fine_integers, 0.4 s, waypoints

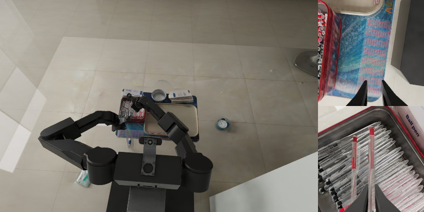R 530 177 56, 25 48 -84, 88 -47 -1, 8. L 337 213 98, 7 -41 -91, -99 -17 0, 18. Camera -180 -43 1248, 52 2 -85, 7 -100 1
53015,17699,5599,-23693,-14109,-6961,828,33711,21348,9811,21571,-18207,4725,1815

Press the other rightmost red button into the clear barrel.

53441,17637,4524,-23726,-14232,-7086,363,33715,21349,9811,21579,-18207,4734,1834
